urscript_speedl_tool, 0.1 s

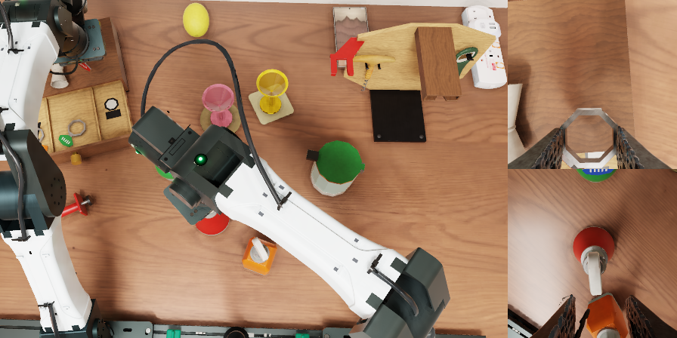R -80 679 193, -13 98 16, 73 -1 68, 33. L -326 741 499, -8 91 41, 98 0 19, 36. Camera 869, 0 95 32, 100 0 0

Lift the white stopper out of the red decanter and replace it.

speedl(in_tool([-0.001, -0.001, 0.025, 0.00, 0.00, 0.00]), a=5) # right
rq_move(168) # right
speedl(in_tool([0.000, 0.000, 0.000, 0.00, 0.00, 0.00]), a=5) # left
rq_move(255) # left
